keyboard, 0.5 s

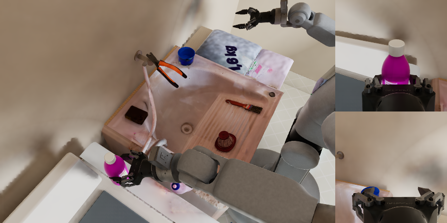R 335 774 1054, -92 28 26, 27 -3 96, 102. L -165 729 260, -81 55 20, 24 -1 97, 63. Camera 1001, 0 84 54, 100 0 0

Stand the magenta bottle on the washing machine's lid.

L> a28 f17 s93 q8 x40
